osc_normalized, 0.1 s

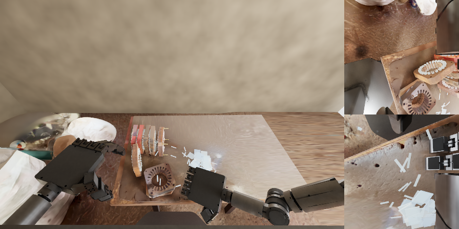R 254 -138 25, 16 -34 -93, -93 -36 -3, 51, tips -107 -44 148, -127 -95 142, -106 -116 150, -51 -80 42, -34 -101 43. L 251 230 228, -8 -12 -99, 91 41 -12, 131, tips -106 20 158, -179 163 137, -155 185 138, -47 84 40, -28 103 41. Base. Camera 33 -1 758, 72 0 -70, 0 -100 1

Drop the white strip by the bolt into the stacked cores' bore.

[-0.004, -0.001, -0.002, 0.002, 0.002, -0.004, 0.38, 0.000, 0.000, 0.000, 0.000, 0.000, 0.000, 0.000, 0.000, 0.000, 0.000, 0.000, 0.000, 0.000, 0.000, 0.000, 0.000, 0.000, 0.000, 0.000, 0.000, 0.000, -0.55, 0.000, 0.000, 0.000, 0.000, 0.000, 0.000, 0.000, 0.000, 0.000, 0.000, 0.000, 0.000, 0.000, 0.000, 0.000, 0.000, 0.000, 0.000]
